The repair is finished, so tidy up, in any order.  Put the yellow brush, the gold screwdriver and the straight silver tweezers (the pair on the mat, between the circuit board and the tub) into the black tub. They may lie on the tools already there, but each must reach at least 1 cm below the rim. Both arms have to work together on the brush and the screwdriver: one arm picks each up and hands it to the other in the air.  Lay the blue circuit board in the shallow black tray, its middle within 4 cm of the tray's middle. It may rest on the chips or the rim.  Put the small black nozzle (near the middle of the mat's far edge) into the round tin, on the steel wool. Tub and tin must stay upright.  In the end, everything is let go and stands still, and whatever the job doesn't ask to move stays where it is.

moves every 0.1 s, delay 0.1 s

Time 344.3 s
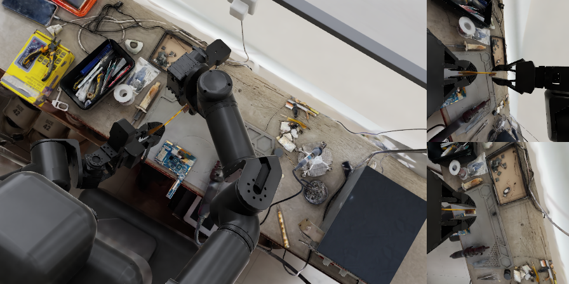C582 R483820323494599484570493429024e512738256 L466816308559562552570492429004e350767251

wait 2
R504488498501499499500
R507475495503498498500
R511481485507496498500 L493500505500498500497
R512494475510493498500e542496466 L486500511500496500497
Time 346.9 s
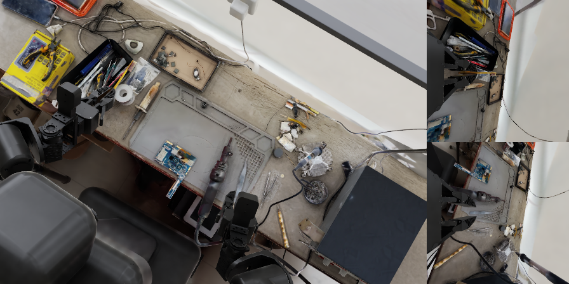C582 R518821262510579560597507475025e546714174 L431816333544562565587488452004e337758246

R517510463506494497500 L480499511500497500497
R518510463506494497500 L480499511500497500497e497496494
R520510465507493497500 L480501509499497500497e497496493
R522512466506493497500 L479503509499496500497
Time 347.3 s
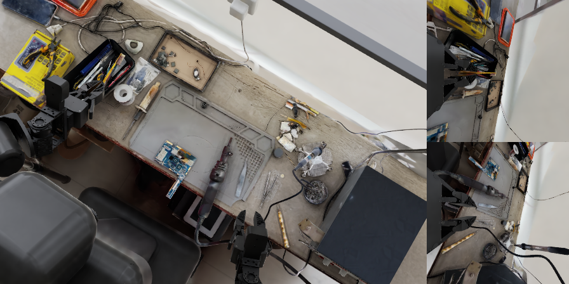C582 R524823250507571570599505485025e545710169 L424816338542562566589487456004e334757245

R528514471505491496500 L481507509500497500497
R529515478504489497500 L482511509500497500497
R529515487502489498500 L486514506
R526513492501490498500 L490514504
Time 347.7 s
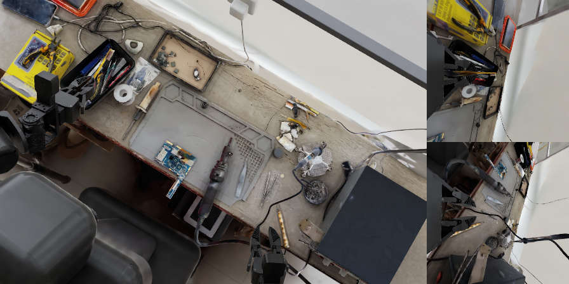C582 R535827241499565576600503500025e544712168 L418818341540562567590487459004e334756244

R522510497501492498500 L493513502
R514506500501496499500 L496507502
R511504501500497499500 L498506501
R510504502500496500500 L500506501
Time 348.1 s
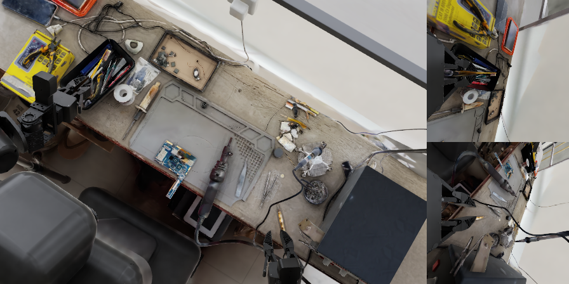C582 R541831239493564576600501509025e544715170 L415822342539563567591487460004e334756244

R512504502500496499500 L499507500
R510504502500497499500e497507499 L500505500
R508503502501497500500e497506498 L500505500
R507504499500497500500 L500505500
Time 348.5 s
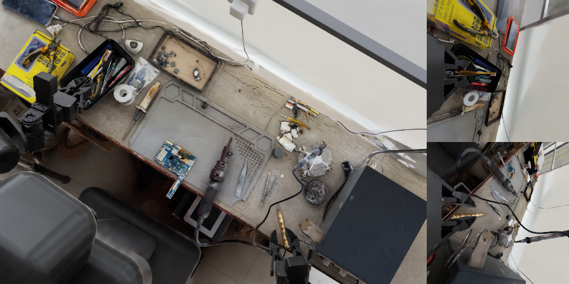C582 R545832240488564576599501515025e544717170 L415825342539563568591487460004e334756244

R507505499 L500505500
R507504500500498500500 L500504500
R504502501 L500502500
R503500501
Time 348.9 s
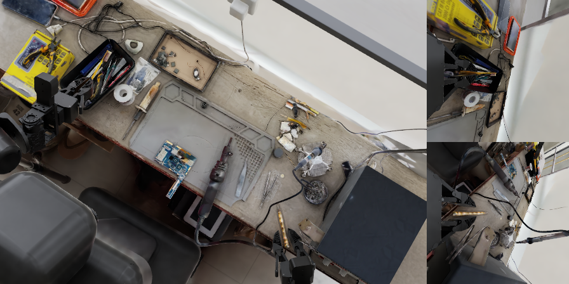C582 R547834239486564575598501518025e543719171 L415826342539563567591487460004e335756244

hold
hold
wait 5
R500504503 L500500500500500500523
R499508504 L500500500500500500523
